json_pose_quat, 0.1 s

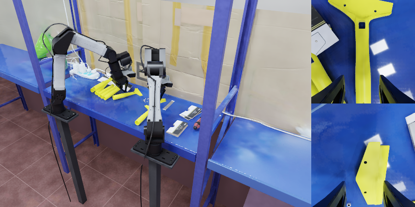R 378 -98 28, 6 -4 -100, -45 -89 0, 48. L 313 103 60, 22 -10 -97, -43 -90 0, 46. Camera -661 -705 749, 73 43 -54, 51 -86 0
{"right": {"position": [0.378, -0.098, 0.028], "rotation": [0.010, 0.972, -0.233, 0.034], "gripper": 0.048}, "left": {"position": [0.313, 0.103, 0.060], "rotation": [0.028, 0.969, -0.217, 0.118], "gripper": 0.046}}

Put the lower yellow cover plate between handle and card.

{"right": {"position": [0.379, -0.098, 0.018], "rotation": [0.010, 0.972, -0.233, 0.020], "gripper": 0.047}, "left": {"position": [0.322, 0.098, 0.029], "rotation": [0.027, 0.969, -0.218, 0.116], "gripper": 0.047}}
